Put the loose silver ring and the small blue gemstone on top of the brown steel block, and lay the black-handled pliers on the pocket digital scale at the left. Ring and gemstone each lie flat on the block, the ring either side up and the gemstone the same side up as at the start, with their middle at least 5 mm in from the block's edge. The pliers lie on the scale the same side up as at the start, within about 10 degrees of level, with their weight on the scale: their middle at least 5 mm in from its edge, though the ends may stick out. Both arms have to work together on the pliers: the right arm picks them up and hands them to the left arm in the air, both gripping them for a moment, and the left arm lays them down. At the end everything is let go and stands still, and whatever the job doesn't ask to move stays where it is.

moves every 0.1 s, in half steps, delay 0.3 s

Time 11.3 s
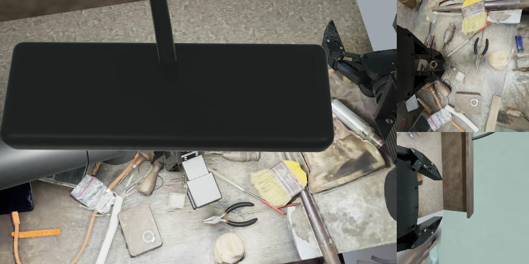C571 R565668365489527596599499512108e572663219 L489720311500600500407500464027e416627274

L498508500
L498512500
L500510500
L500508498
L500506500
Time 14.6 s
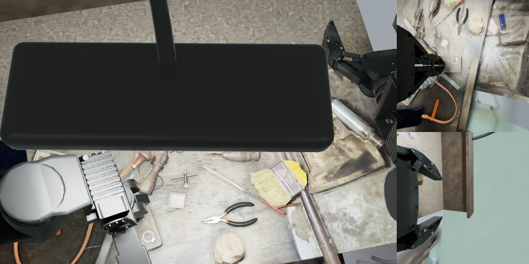C571 R565668365489527596599499512108e572663219 L464716283500600501407501463005e390621252

hold
hold
hold
R487508483497490495460 L502500501500500500536
R476514465493478489460 L500500502500500500536
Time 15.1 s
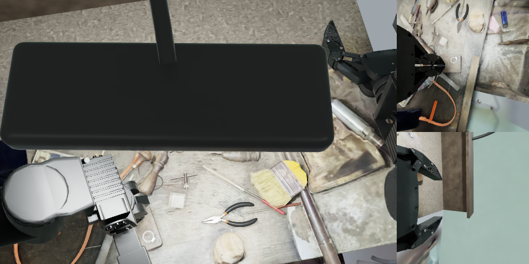C571 R565668365489527596599499512108e574663218 L464718283500600500407500463005e390622252

R461526438489462482460e598476464 L500500502500500500527
R448534418486452479471e616464460 L500500500500500500510
R448542408485446473487
R443542405483444473495
R443540405483446473500 L500474502494500500500
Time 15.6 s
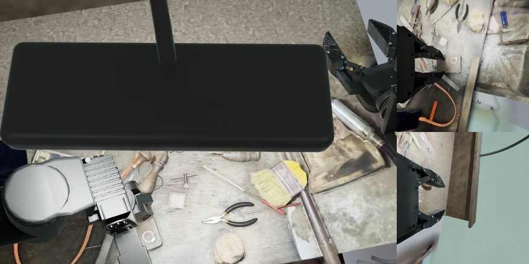C571 R557672354469536588593490536064e587659214 L464718283500600500407500464039e390622252

R443538405483446473500 L500448502489500497500
R443540405485446473500 L507438519488488486500
R444540409485446473500 L511442526484476479500
R441538408485444475500 L511458528483466475500
R444534411485444475500 L509472529485460473500
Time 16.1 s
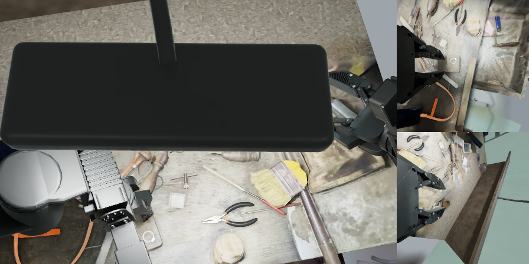C571 R542683329443558558560481578060e609646213 L466711282505600491408501461039e389620251

R444534409485444475500 L506482523483456473500
R442532412485444475500 L507488521483456473500
R442532412485444475500 L509488520483458473500
R443532414486444477500 L507488521481458474500
R447542423487448474500 L508488523483458473500
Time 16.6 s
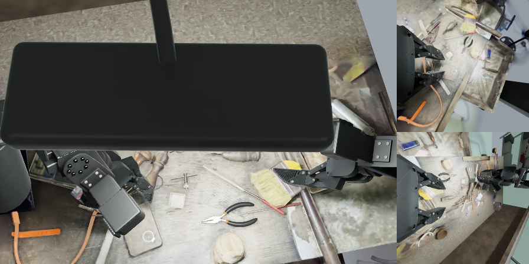C571 R527693305439578516510487599060e618638226 L470703288535592483430514430039e385615247

R454550433489450472500 L508490523483458473500
R469564458500470461500 L509490520480458472500
R483578484514492451500 L509488520480458472500
R485568483512496460500 L509490518483456473500
R490554486509496471500 L509490518483458473500
